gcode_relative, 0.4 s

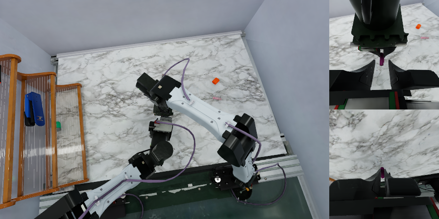R 313 -19 100, 12 -4 -99, -29 -96 1, 11. L 285 -10 102, 91 -28 -29, -30 -95 -2, 41. Camera 149 -1 766, 27 -4 -96, -16 -99 0

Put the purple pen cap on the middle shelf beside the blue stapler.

T1 G91 G1 X0.0 Y0.0 Z0.0 A0.0 B0.0 C0.0 S0.0
T2 G91 G1 X-0.4 Y-0.3 Z0.3 A0.0 B0.0 C0.0 S40.7
